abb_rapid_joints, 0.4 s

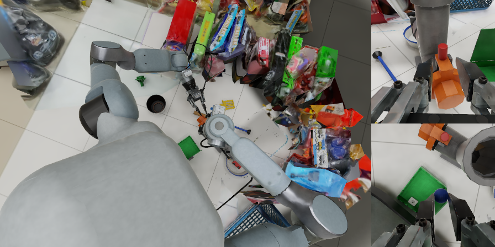R joints 12 76 -73 114 150 -32 75, 242 69 287, -2 7 -100, 71 -70 -6, 17. L joints 57 -36 8 -73 -31 -29 69, 302 169 198, -3 -92 -38, -100 3 1, 27. Camera 109 29 1191, 8 14 -99, 86 -51 0
T_ROB_R: MoveAbsJ [12.2,75.6,-73.2,114.1,150.3,-32.1,74.7], vmax, fine, tool0;
T_ROB_R: g_MoveTo 17.0;
T_ROB_L: MoveAbsJ [57.3,-36.4,7.8,-73.4,-30.9,-29.2,68.6], vmax, fine, tool0;
T_ROB_L: g_MoveTo 27.1;

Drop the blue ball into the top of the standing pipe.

T_ROB_R: MoveAbsJ [17.9,69.7,-75.8,116.6,136.3,-39.9,61.8], vmax, fine, tool0;
T_ROB_R: g_MoveTo 10.7;
T_ROB_L: g_MoveTo 28.0;
